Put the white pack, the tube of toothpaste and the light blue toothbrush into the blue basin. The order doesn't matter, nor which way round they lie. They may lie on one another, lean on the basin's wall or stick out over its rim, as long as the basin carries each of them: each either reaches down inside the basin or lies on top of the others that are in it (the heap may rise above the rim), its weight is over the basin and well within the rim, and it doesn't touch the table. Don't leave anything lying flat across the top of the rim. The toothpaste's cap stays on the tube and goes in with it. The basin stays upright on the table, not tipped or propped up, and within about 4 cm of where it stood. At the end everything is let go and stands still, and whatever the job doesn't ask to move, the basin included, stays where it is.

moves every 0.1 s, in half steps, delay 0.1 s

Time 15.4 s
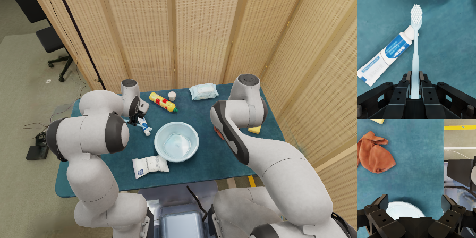C556 R554704372501600502503502400085e558622251 L430754413488599495470492405011e432623321

L550464459500474516490
L554462459500474516490
L556460457502470518490
L565458452502466520490
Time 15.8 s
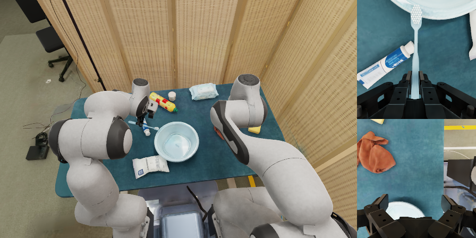C556 R554704372501600502503502400085e558622251 L440751409484598493483490402011e436621317

L575454451504466522490
L577452451504466522490
L575452455506464523490
L547460468504472518490
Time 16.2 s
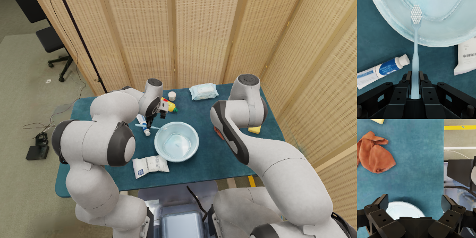C556 R554704372501600502503502400085e558622251 L453746403478597490498489401011e439620314

L547462472506474519490
L551464473506472519490
L563464470506470521490
L550468477506476519490
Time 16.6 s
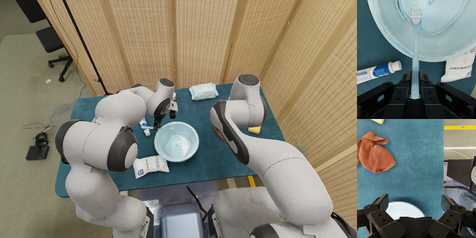C556 R554704372501600502503502400085e558622251 L463743398473596488511491401011e441619311

L554488477506478519490
L554506477506476519490
L561522476506472521490
L550550483506474521490
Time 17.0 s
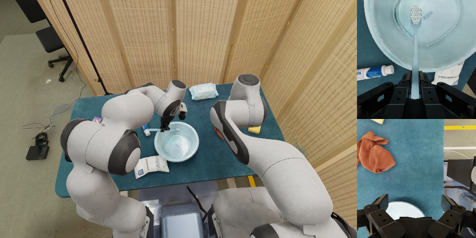C556 R554704372501600502503502400085e558622251 L473742394470594487522494403011e444620312

L537570489506476521490
L522582496506480519490
L512566505505484515490
L509560513507490511490
